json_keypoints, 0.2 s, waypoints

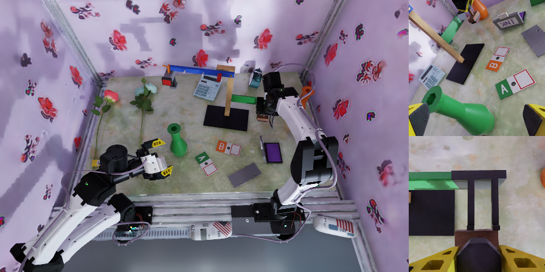R 391 -281 169, 46 -8 -88, -17 -99 0, 30. L 151 121 240, 51 -78 -37, -80 -27 -54, 79. Camera -188 -22 942, 51 1 -86, -2 -100 -2
{"right": {"points": [335.7, -272.0, 275.0, 395.1, -256.9, 168.8, 386.7, -305.9, 168.8]}, "left": {"points": [90.1, 214.0, 284.6, 111.6, 107.4, 213.5, 191.0, 134.2, 267.0]}}

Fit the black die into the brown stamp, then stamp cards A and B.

{"right": {"points": [337.4, -272.3, 286.7, 400.4, -265.9, 183.1, 393.2, -302.9, 183.2]}, "left": {"points": [88.6, 214.6, 284.2, 110.5, 108.1, 212.8, 190.2, 135.2, 267.5]}}
